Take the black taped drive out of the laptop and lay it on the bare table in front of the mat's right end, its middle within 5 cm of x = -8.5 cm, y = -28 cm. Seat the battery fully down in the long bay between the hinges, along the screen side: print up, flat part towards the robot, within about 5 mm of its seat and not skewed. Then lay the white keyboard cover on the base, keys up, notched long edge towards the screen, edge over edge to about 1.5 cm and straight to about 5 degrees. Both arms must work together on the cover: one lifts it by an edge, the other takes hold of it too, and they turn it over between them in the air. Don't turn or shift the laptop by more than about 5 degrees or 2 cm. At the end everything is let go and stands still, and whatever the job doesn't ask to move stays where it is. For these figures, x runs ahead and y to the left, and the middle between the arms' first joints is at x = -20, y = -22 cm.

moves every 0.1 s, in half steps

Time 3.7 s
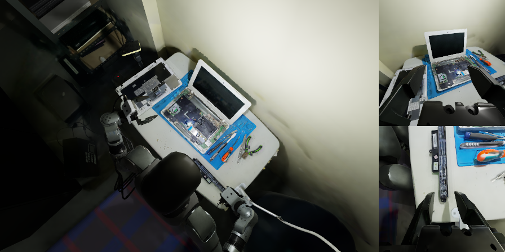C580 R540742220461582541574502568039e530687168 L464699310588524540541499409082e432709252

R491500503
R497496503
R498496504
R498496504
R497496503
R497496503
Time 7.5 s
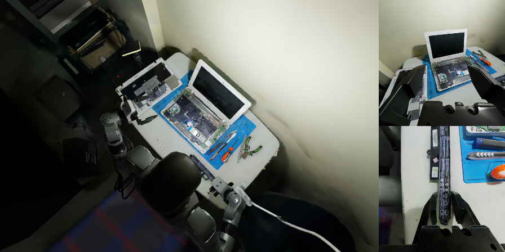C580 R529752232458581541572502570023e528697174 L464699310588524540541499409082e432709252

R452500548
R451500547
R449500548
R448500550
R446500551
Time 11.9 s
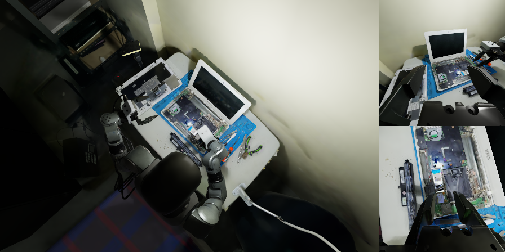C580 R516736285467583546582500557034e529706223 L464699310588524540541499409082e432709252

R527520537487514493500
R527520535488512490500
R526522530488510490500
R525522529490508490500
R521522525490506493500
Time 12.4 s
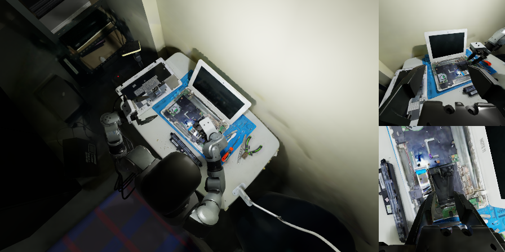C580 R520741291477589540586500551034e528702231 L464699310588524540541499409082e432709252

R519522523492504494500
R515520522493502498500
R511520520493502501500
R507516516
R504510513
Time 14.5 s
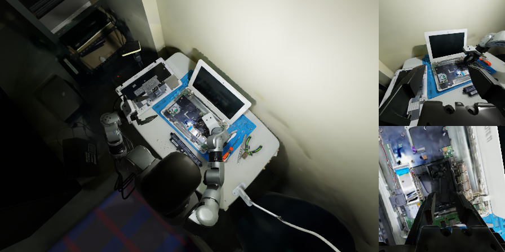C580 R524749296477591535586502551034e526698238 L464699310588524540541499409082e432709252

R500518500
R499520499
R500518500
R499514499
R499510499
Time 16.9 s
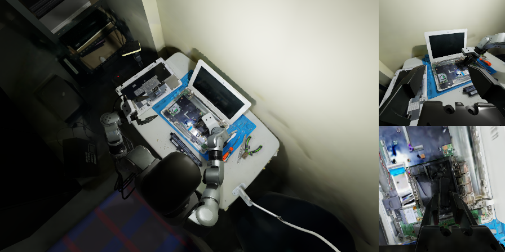C580 R524752297477591535585502552018e525697239 L464699310588524540541499409082e432709252

R499498493
R500488494
R500476494
R501464499
R501456499
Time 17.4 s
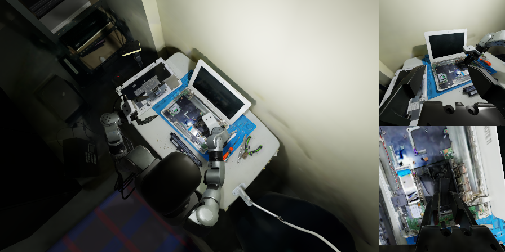C580 R524748296476591534586503551018e526698238 L464699310588524540541499409082e432709252

R501450499
R501464501
R503482500
R506496500
R504496502
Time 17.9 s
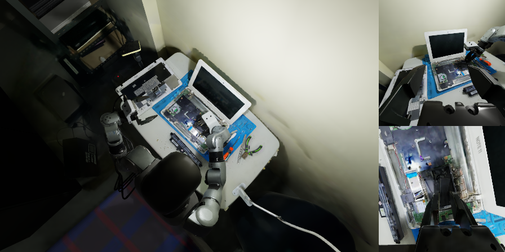C580 R523742296476591534586503552018e527697238 L464699310588524540541499409082e432709252

R504498502
R506498500
R506498500
hold
hold
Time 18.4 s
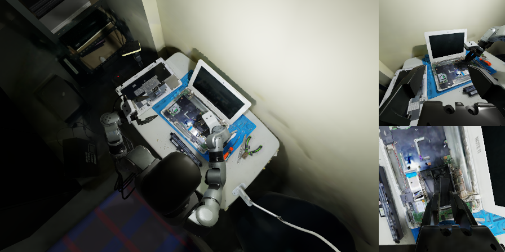C580 R523742296476591534585503552018e527697238 L464699310588524540541499409082e432709252

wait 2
R497498494504500502490
R497498489508500506490
R496498479511498509490
R496496473512496510490
R497494467512496510490
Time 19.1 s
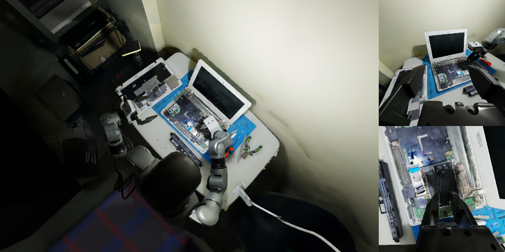C580 R524742291473588539585503552018e530701231 L464699310588524540541499409082e432709252

R497494465513496507490
R498494458510496507490
R500494450510496507490
R500496442508498506490
R501496438507498504490
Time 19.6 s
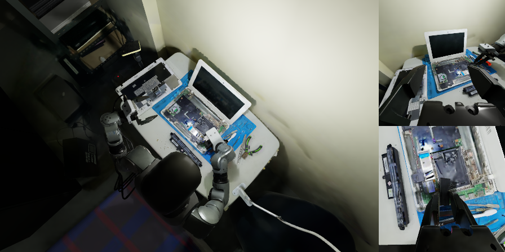C580 R525743279468584543584504554018e532707218 L464699310588524540541499409082e432709252

R503494434
R503496425501500501490
R502498418499500501490
R501496414497500500490
R495498408494500500490
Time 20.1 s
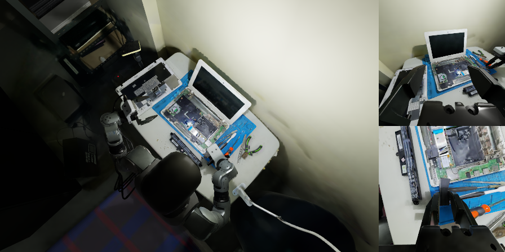C580 R525743263468585542584505554018e532708202 L464699310588524540541499409082e432709252

R491500404493500498490e499482412
R487504408493500496490e494476415
R478506410493500496490
R471512423494502494490
R476516429495504491490
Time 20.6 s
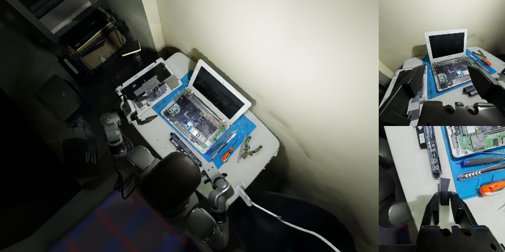C580 R522745241472589536585505553018e529703183 L464699310588524540541499409082e432709252

R484514449497504491490
R487512460497502491490
R491518479
R493528487
R495534491
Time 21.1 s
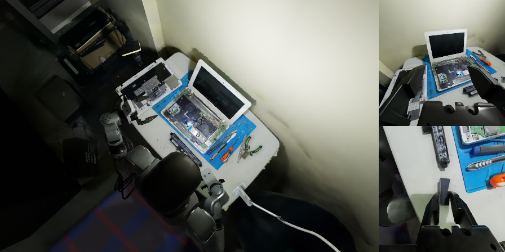C580 R521748236478591536585500552018e525701177 L464699310588524540541499409082e432709252

R492538488e475504494
R489526488497502506490e479504492
R493516487
R499506487
R496506487
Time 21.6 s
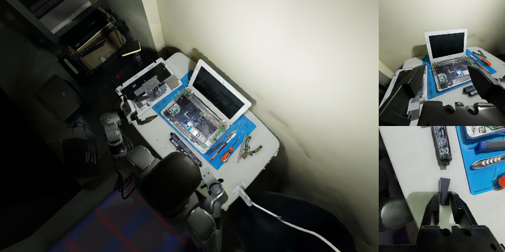C580 R521752236478590536585500552018e522702177 L464699310588524540541499409082e432709252

R495506489
R493506487
R496504490
R497502494
hold
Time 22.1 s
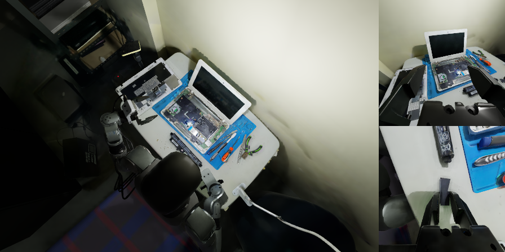C580 R521753234477591535586502551018e522702176 L464699310588524540541499409082e432709252

hold
hold
hold
R500500500500500500523 L513512502497506506460
R500500500500500500523 L524524502496510510460
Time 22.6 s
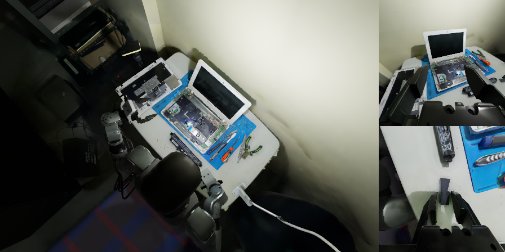C580 R521753234477591535586502551031e522701176 L465700310589526537539498408058e431709253

R500478500506498503516 L538540499491516517467
R500454500511498506500 L544550500491518520487e477482508
R503424506521494502500 L548552495492522524500e474480511
R504408510528492498500 L551554490492524521500
R524420522536496482500 L554550484494526520500
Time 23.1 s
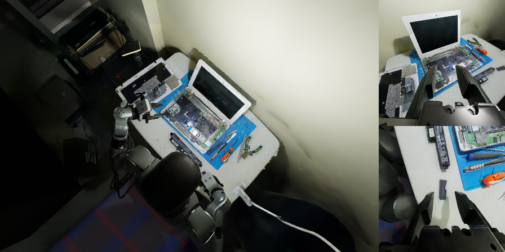C580 R521741234476586544585496553040e521697171 L475710309589541522525498403035e428707256

R540436533540502470500 L548552484494524522500
R553460538539508463500 L546550478495524524500
R554474537533512463500e461504493 L546550476497524523500
R554486531529516464500e458510499 L542548471498526524500
R553492524526518464500 L543544470501528524500e495488535
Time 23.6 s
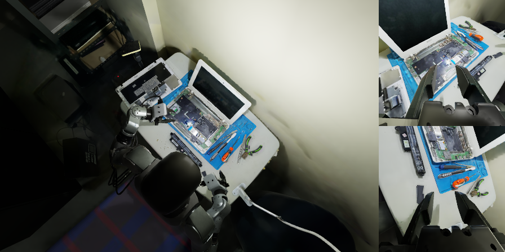C580 R531735241500575566584463541040e514696168 L485721304583556503506497400035e427705262

R546492519523516467500 L539542468501530524500
R542490518525514468500 L538540464502530523500
R535490516525514471500 L533540465502528523500
R528488515526512472500 L529538467504528524500
R524484513527512474500 L523534467507530524500
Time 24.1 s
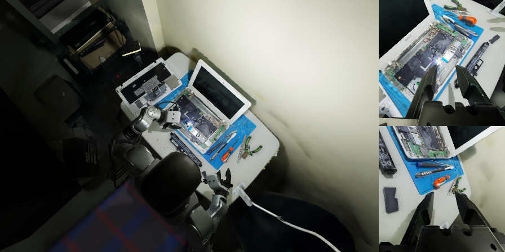C580 R540733244525558577576439522040e508696168 L493729296570570486483498402035e428703271

R518480513527512474500 L521534467507528524500
R517474512529512475500 L515532466509528524500
R515468510530512477500 L512530469509526524500
R514460509533512477500 L506528469509526524500
R514456506534512478500 L505526470511526523500
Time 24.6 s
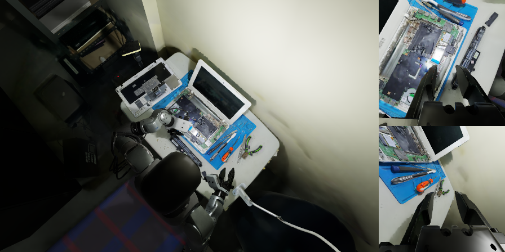C580 R545726247542533585564423498040e504697168 L497736289552582477462498407035e432701279

R513448502537514478500 L502524470512524522500
R514442498540514481500e477504508 L502524470511524520500
R519434491543516481500 L501520469511524517500
R519430485544516480500 L499516470511524517500
R519424476546518481500 L499512470511522514500
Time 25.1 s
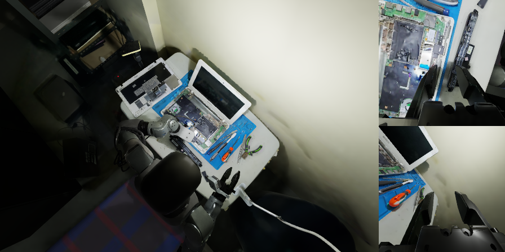C580 R549714246553502585551420470040e500697169 L497740282537589474447497415035e437699285

R521422469547520483500 L499510470511522514500
R518434469540518487500 L498510469511522512500
R515448472533514491500 L498508469512522510500
R507472482520508495500 L498506469511522509500
R503488492510504499500 L498502469510522507500
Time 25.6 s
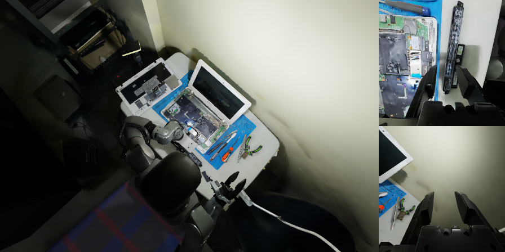C580 R553701241561474575538426444040e499697170 L497742274524594475433497426035e444699290

L496502476508518506500
L498500483508514503500
L500498492506508500500
L504496499
L507496504
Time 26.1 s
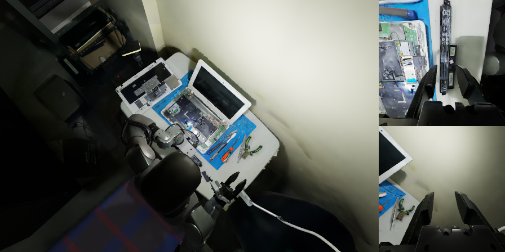C580 R553701240562474574538427443040e499698170 L495743270517595476427496432035e448699291

L508494506
L508494506
L508494506
L508496506
L506498503
hold
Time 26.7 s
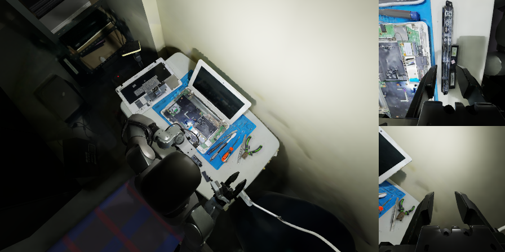C580 R553701240562473574538427443040e499698170 L496742270519596477426498432035e448699291

hold
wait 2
L504516493
L506534486
L507542487
L504538490
